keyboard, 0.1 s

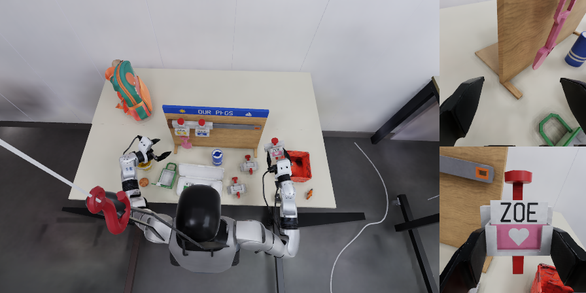R 239 886 430, -17 0 99, 97 -17 17, 56. L -244 964 493, 72 35 60, 66 -9 -75, 81. Camera 1069, 1 89 46, 100 -1 0

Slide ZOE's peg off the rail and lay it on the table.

R> a1 f5 s7 k3 q2 l2 x40
